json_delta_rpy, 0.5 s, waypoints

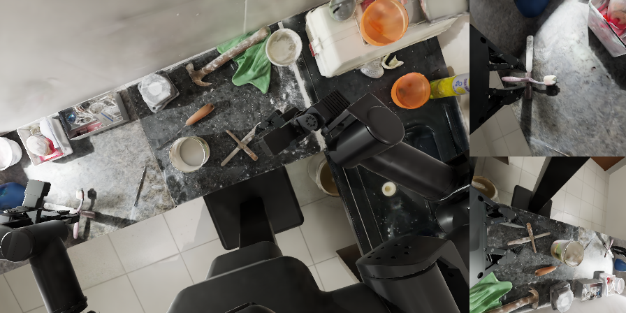R 240 -154 161, -10 48 -87, 98 20 0, 43. L 211 572 54, -18 10 -98, -50 -87 0, 35. Camera 286 -99 880, -9 6 -99, -34 -94 -3

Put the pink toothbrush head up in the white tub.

{"right": {"position": {"x": 0.0, "y": -0.3, "z": 0.1}, "rotation": {"roll": -0.1, "pitch": 0.0, "yaw": -0.1}, "grip": 0.43}, "left": {"position": {"x": -1.5, "y": -1.0, "z": -28.6}, "rotation": {"roll": -0.1, "pitch": 0.2, "yaw": 0.0}}}
